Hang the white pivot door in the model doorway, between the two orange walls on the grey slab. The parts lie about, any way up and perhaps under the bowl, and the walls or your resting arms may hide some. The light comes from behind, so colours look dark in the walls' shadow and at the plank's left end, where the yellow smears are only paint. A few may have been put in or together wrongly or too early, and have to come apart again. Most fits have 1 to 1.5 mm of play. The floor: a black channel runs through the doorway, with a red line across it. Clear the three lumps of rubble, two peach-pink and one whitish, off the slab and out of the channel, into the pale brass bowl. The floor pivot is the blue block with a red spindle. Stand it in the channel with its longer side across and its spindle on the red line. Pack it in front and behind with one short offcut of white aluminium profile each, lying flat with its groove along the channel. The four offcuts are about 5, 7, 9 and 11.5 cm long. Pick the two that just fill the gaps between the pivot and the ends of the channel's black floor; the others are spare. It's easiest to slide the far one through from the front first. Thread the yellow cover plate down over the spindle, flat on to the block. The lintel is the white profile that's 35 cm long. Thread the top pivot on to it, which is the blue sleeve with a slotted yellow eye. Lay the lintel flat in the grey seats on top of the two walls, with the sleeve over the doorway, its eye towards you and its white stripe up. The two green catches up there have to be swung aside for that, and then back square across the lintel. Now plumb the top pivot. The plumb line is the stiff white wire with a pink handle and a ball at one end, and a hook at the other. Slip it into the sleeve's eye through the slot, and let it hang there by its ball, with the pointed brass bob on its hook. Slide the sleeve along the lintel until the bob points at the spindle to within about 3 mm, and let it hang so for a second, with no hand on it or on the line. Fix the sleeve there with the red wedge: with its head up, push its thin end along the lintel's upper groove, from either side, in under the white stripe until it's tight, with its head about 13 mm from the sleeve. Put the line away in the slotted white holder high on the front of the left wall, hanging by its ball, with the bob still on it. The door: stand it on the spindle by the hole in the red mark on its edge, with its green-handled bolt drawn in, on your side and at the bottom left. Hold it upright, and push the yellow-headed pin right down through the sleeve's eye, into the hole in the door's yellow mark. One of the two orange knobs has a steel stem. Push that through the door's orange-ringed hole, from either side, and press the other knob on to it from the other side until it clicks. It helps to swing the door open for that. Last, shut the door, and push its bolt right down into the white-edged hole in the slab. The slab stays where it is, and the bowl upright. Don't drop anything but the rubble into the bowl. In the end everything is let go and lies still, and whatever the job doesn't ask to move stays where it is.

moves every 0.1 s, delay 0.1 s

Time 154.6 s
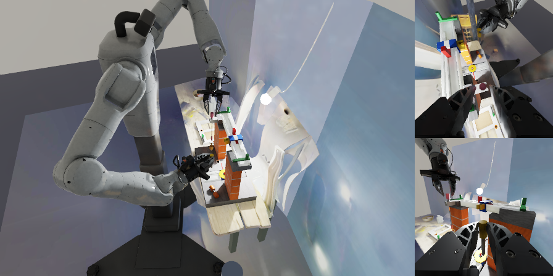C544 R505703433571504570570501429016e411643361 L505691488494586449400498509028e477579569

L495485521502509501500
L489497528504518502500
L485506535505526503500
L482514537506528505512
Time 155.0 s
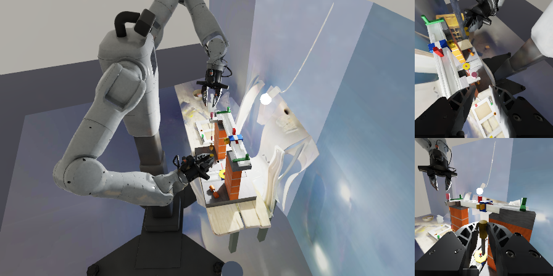C544 R505703433571504570570501429016e411643361 L501687498481587455405495530028e473577570

L483518536506528506512e517509492
L482522535505528507507e521513491
L483523533504528507500
L482525534505529507500
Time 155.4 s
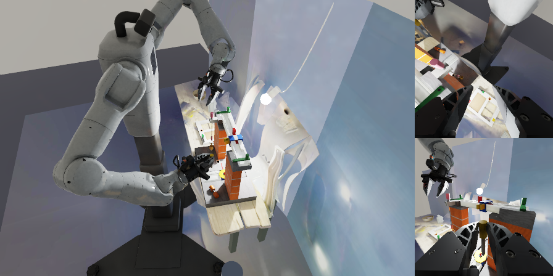C544 R505703433571504570570501429016e411643361 L493694513458587475427484567039e480579566

L483525533505529507500
L483524532505528508500
L484524532505528508500
L485523531505529507500
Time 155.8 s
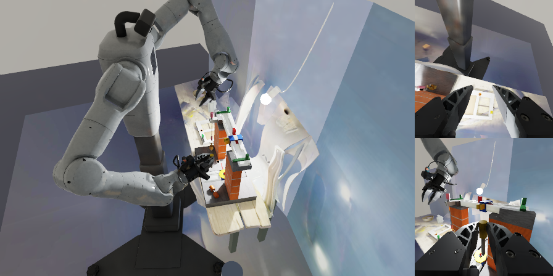C544 R505703433571504570570501429016e411643361 L486704528444583503464473589039e489585559

L485522530505529507500
L487520529505529507500e515522488
L488519529505529507500e513523490
L490518527504529507500
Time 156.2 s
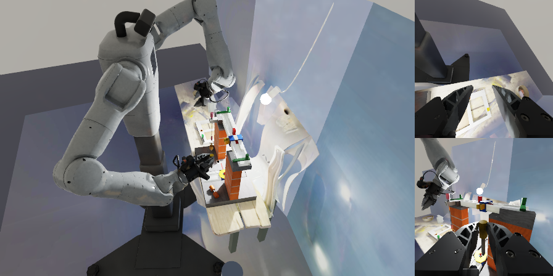C544 R505703433571504570570501429016e411643361 L482712541445576534508464593039e496593552

L491517526504530507500
L493516524504530506500
L493515523505529506500
L494515522505529506500
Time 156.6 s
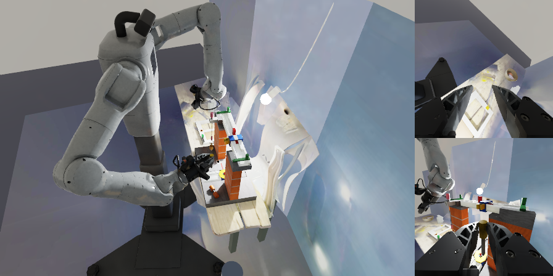C544 R505703433571504570570501429016e411643361 L481719552461570560549460577039e501602546

L496515521505530507500
L498515519505530506500
L499516517505530506500
L500517514505529506500
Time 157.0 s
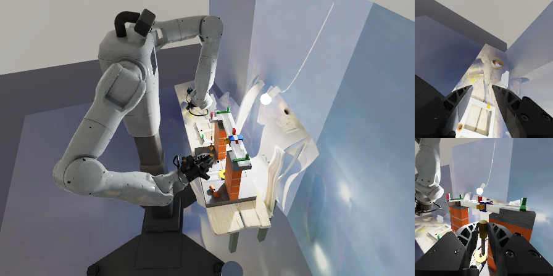C544 R505703433571504570570501429016e411643361 L482726560488563577580460545039e504612539

L501517513505529505500
L501517510505530505500e502531464
L501518509506530506500e499533458
L504519507506531506500
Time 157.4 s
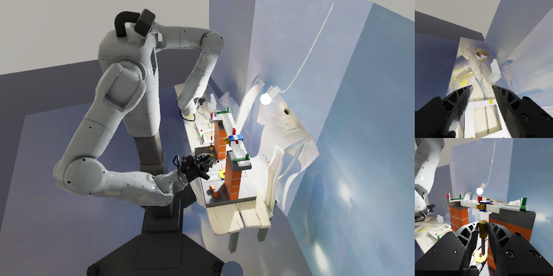C544 R505703433571504570570501429016e411643361 L484733564519557580593464503039e504625528

L504520505506530505500
L502520503506529506500e485540464
L502521501506530506500e481539461
L504521499506531506500
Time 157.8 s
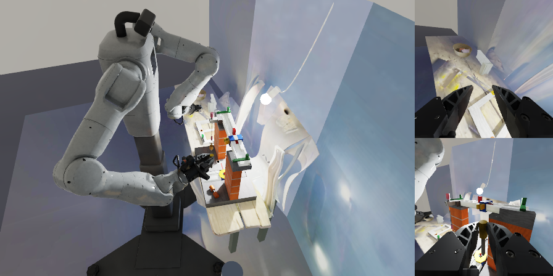C544 R505703433571504570570501429016e411643361 L487741565549554569587472460039e500640515

L502521499506530507500
L501521498506529508500e474533481
L501521497506529508500e473531480
L501520495506530509500
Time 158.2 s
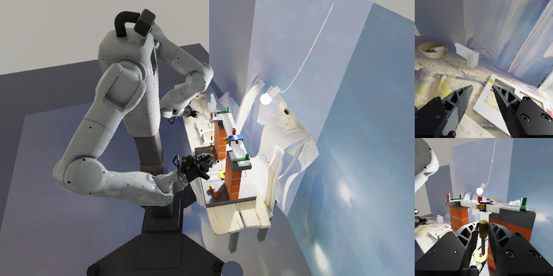C544 R505703433571504570570501429016e411643361 L489750563569556547564484425039e491654507

L501518497506529510500
L501514499506524510500
L502511500505520508500e483513489
L501506501503511504500e487509489
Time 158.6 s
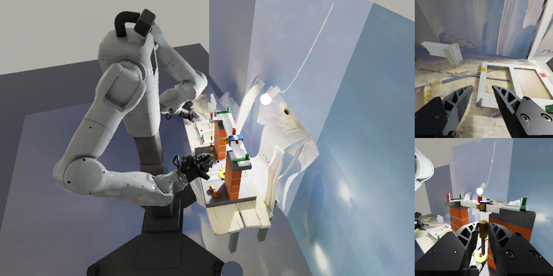C544 R505703433571504570570501429016e411643361 L489757561574563523532498405039e483662505

L500502501501504501500
hold
hold
L501499502
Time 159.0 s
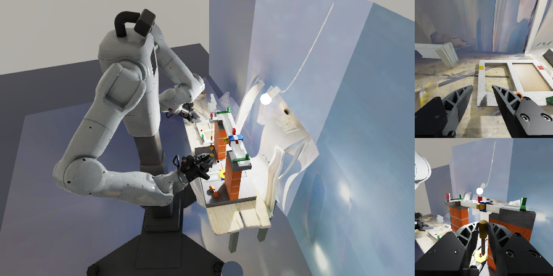C544 R505703433571504570570501429016e411643361 L489759560574564519526499403039e480664503

L501499502
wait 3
L508506504
L515513507501499500500
L519514506
L517514504
L512510503
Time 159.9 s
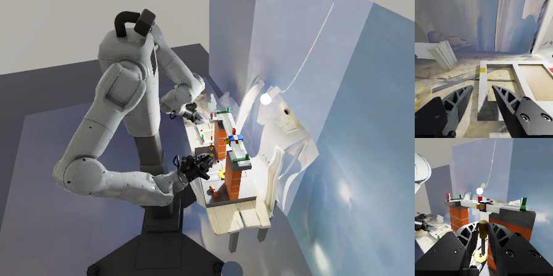C544 R505703433571504570570501429016e411643361 L495763563574564521527500404039e480665504

L508507502
L503504501
hold
L499500500500500500461
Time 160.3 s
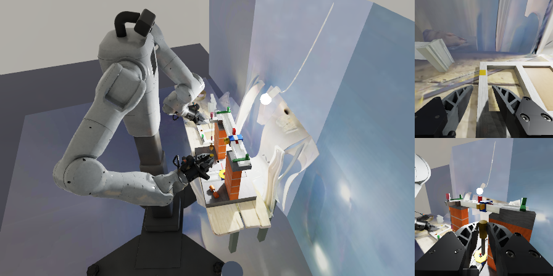C544 R505703433571504570570501429016e411643361 L498765564574564521527500404039e480665505

L499500500500500500461
L499500500500500500475
L499500500500500500483
L499500500500500500483
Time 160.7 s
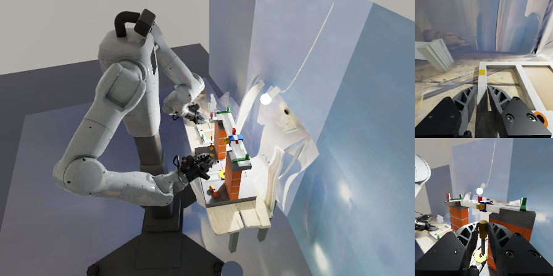C544 R505703433571504570570501429016e411643361 L498765564574564520526500404018e480665505

L500500500500500500483
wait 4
L500493500
L500485500
L500479500
L501476499
L501478499
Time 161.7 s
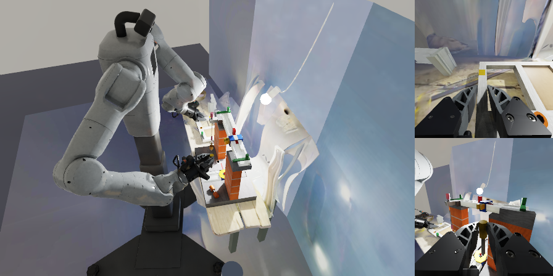C544 R505703433571504570570501429016e411643361 L497759564574564520526500404018e482663504

L501480499
L500489499
L501496500
L501500499
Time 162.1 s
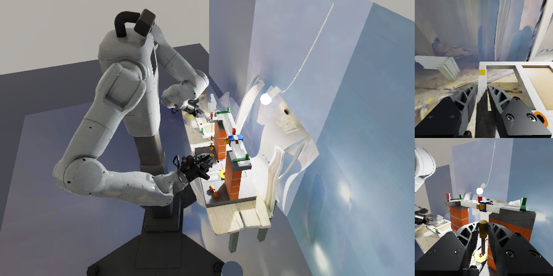C544 R505703433571504570570501429016e411643361 L497753564574564521527501404018e485659502

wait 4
L500500499496495502490
L500500500493489505490
L501497501490484506490
L502495500487481507490e529465512
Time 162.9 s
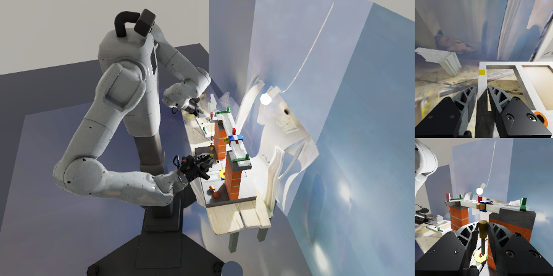C544 R505703433571504570570501429016e411643361 L497754564568570523537495407018e488655502

L502494499486480508490e531458518
L503491500486478507490
L502490496486478508490
L501489495485479508490
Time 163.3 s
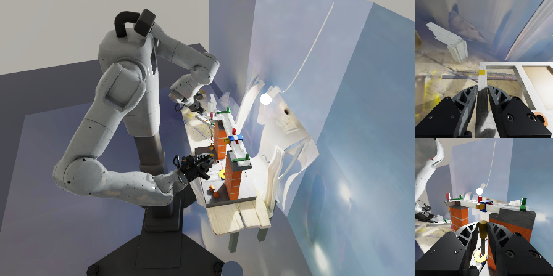C544 R505703433571504570570501429016e411643361 L496752563550583525564484425018e498640507

L502487493485479507490e517455522
L500486492485479507490e515454525
L501484487484479507490
L500482485484479508490
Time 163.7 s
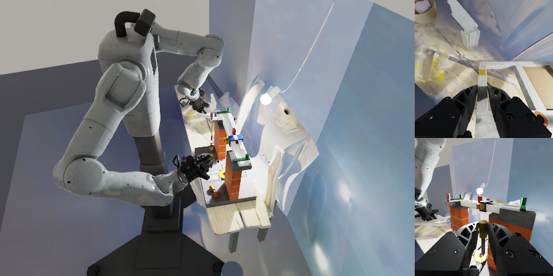C544 R505703433571504570570501429016e411643361 L495748559532593518586480453018e504623513

L500479482484480507490
L499478480484480506490
L497475476483480507490
L497472473482481506490
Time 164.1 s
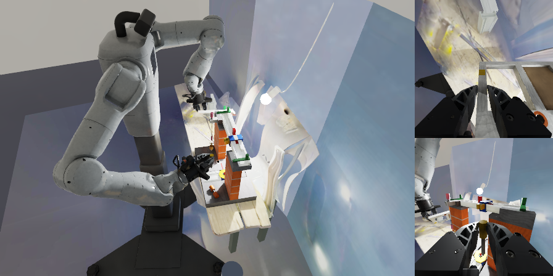C544 R505703433571504570570501429016e411643361 L493742553518598504597483481018e506608520

L497467467482481505490
L494465464481481506490
L494465460481482506490
L495466461481481506490
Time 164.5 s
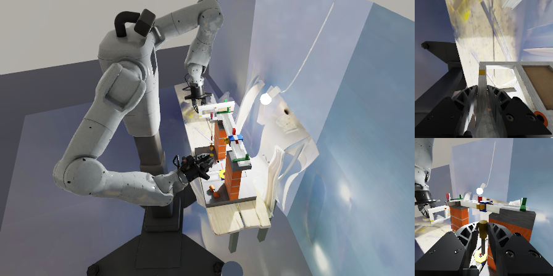C544 R505703433571504570570501429016e411643361 L489727537509597478599494516018e502590529

L494469459481481507490
L495471460481482507490
L495474459481482508490
L495477461481482508490
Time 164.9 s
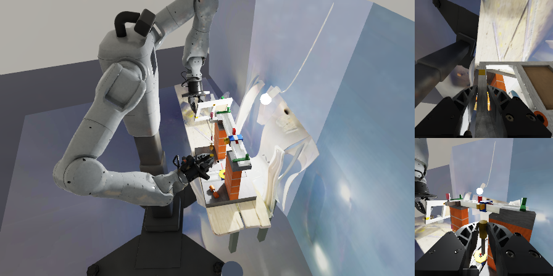C544 R505703433571504570570501429016e411643361 L487715521508589454590513542018e496581538

L495479461481483509490e484498538
L495481461481483510490e485503539
L497483461481482510490
L495486462481483511490
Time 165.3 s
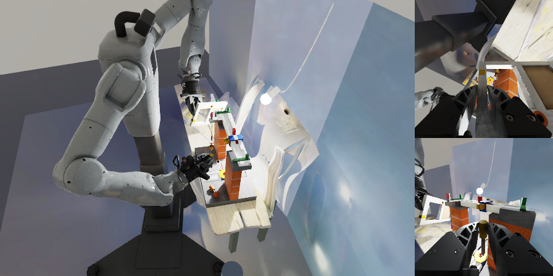C544 R505703433571504570570501429016e411643361 L485707505511575435573538557018e490581552

L494489463481483512490
L494491463481483513490
L495493463481484513490
L496494464481484513490
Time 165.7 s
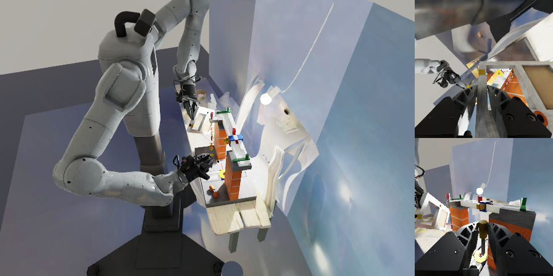C544 R505703433571504570570501429016e411643361 L483703490519558421549565558018e487591565

L499496466481484512490
L501496466481484511490
L505498467481482510490
L508498468480482510490
